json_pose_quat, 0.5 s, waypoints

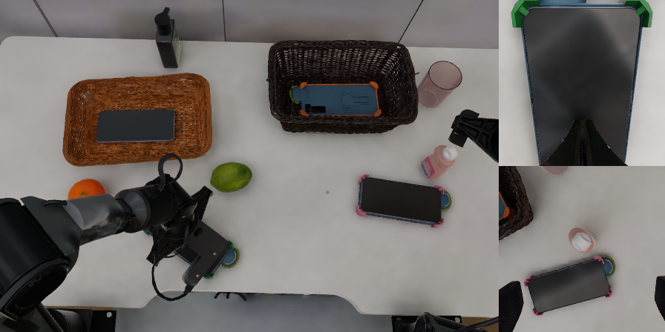R 297 -384 233, 31 -6 -95, -39 -92 -7, 99. L 184 118 39, -1 1 -100, -82 57 1, 0. Camera 3 1 907, 35 0 -94, 2 -100 1
{"right": {"position": [0.297, -0.384, 0.233], "rotation": [0.001, -0.966, 0.202, -0.162], "gripper": 0.099}, "left": {"position": [0.184, 0.118, 0.039], "rotation": [0.001, -0.466, 0.885, 0.007], "gripper": 0.000}}

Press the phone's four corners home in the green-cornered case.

{"right": {"position": [0.296, -0.383, 0.233], "rotation": [0.002, -0.966, 0.201, -0.163], "gripper": 0.100}, "left": {"position": [0.232, 0.155, 0.033], "rotation": [0.001, -0.461, 0.887, 0.007]}}
